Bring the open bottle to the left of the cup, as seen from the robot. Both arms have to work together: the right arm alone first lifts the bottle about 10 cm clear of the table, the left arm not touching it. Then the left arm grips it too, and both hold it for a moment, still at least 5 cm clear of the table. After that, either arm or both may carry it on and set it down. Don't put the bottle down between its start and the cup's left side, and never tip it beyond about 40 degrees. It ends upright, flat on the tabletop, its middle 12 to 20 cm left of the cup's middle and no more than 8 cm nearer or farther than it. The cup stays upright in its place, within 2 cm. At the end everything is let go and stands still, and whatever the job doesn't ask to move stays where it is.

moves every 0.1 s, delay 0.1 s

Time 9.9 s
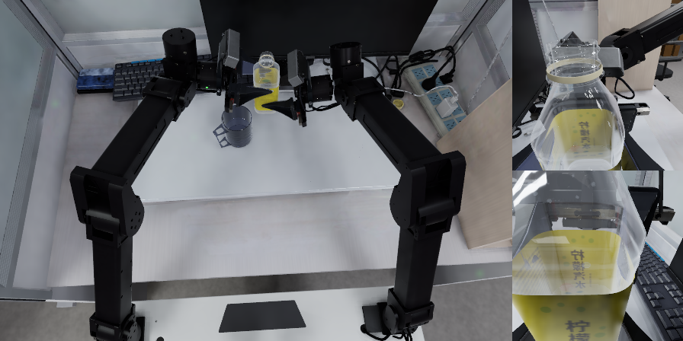C567 R506654359402520498499501600054 L511641360600508499499501400054

hold
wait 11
R500500500500500500534
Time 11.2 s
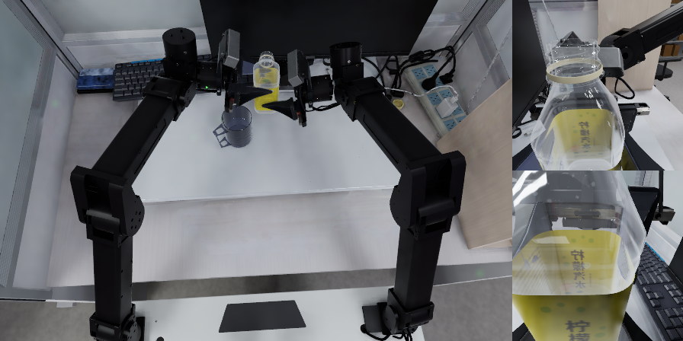C567 R506654360402520498499501600054 L511641360600508499499501400054

R500500500500500500534
R500501499500499500529
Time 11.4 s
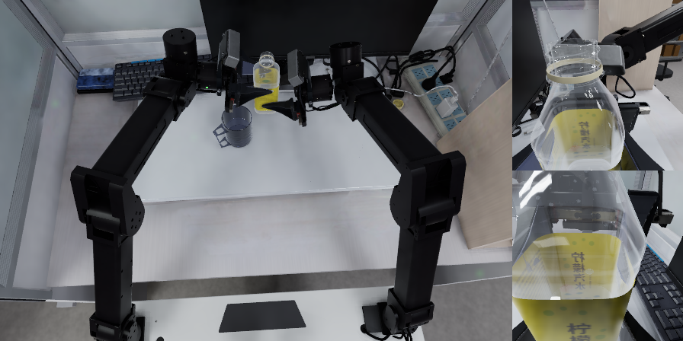C567 R506653360402519499499498600078 L511644361600509500501496400054

R500505498498499499509 L500490497505501499490
R500506498497499499500 L500486497506501498490
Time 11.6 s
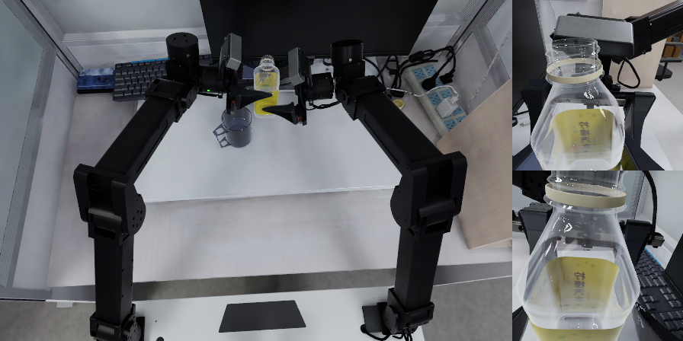C567 R506653360402519499499498600086 L511645361600510500501496400054

R499505499 L500487497505501499490
R499504499 L500490497503501499490
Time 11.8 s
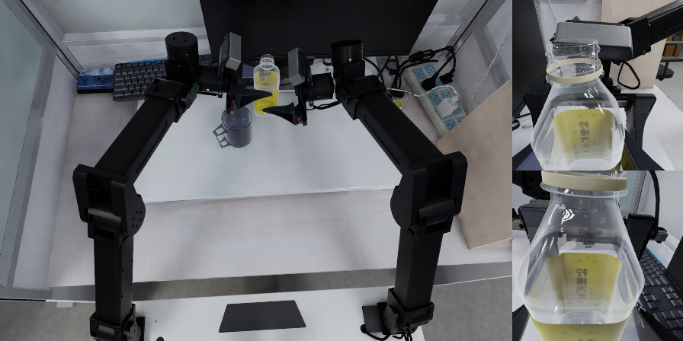C567 R506653360402519499498499600086 L511643361600509500501499400054

R505503500 L488495495501500500490
R511501500 L476497495500498500490
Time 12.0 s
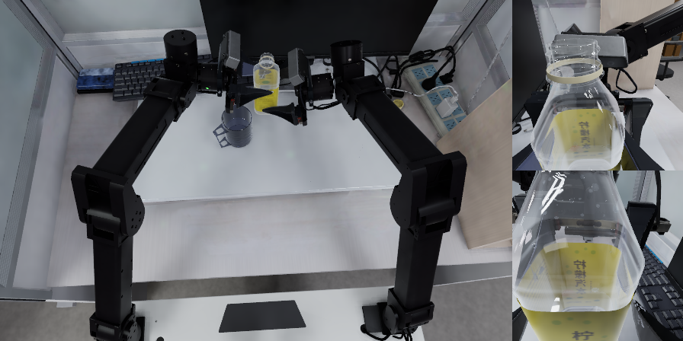C567 R506653359402520498498500600086 L511642360600508500500499400054

R520498500 L457496494500489500490
R526496500 L444497493501481499490
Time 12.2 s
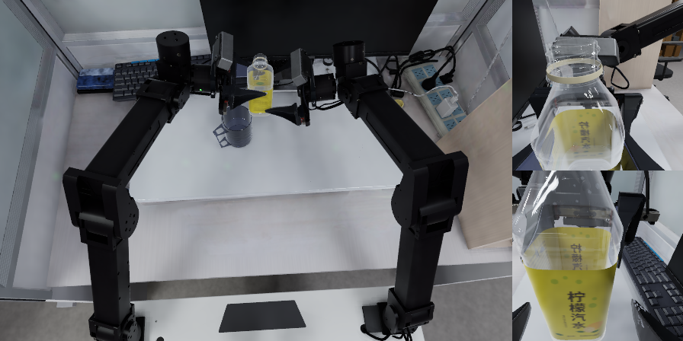C567 R509654360402520498498500600086 L506642359600508502502499400054

R530493496500508500500 L436494493502474499490
R531491493500516500500 L432493494503472499490
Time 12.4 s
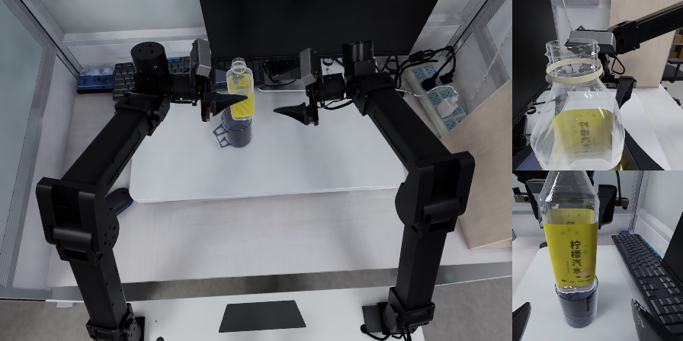C567 R516654359402520500501503600086 L491641356598508519519499402054

R529488492501521500500 L430495494502471500490
R528489492501523500500 L428498494501470500490
